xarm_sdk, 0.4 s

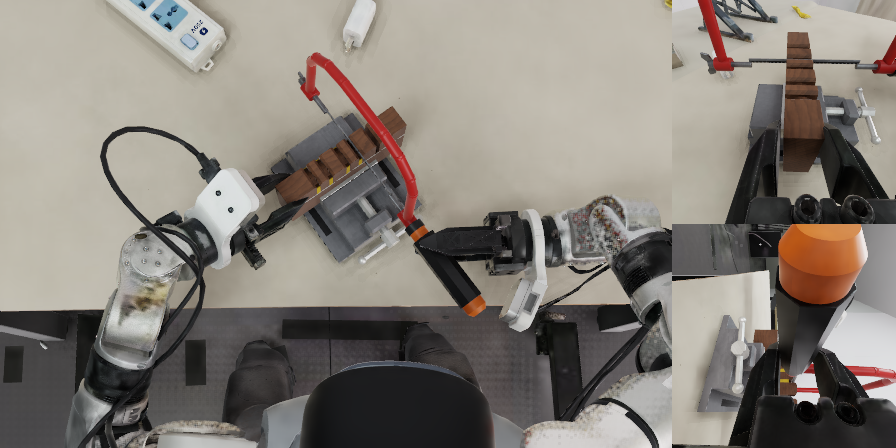R 225 -49 94, -11 99 1, 2 -1 100, 25. L 273 95 93, 58 -72 -39, -77 -63 1, 26. Camera 59 37 934, 21 1 -98, 6 -100 0
right.set_servo_cartesian([225.3, -49.4, 93.8, 89.3, -0.8, -173.6])
right.set_gripper_position(255)
left.set_servo_cartesian([272.9, 94.6, 93.3, 178.9, -67.0, -49.8])
left.set_gripper_position(272)

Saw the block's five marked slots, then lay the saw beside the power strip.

right.set_servo_cartesian([228.1, -44.4, 86.2, 90.7, -0.3, -173.0])
right.set_gripper_position(0)
left.set_servo_cartesian([273.0, 94.8, 93.3, 178.9, -67.0, -49.7])
left.set_gripper_position(0)
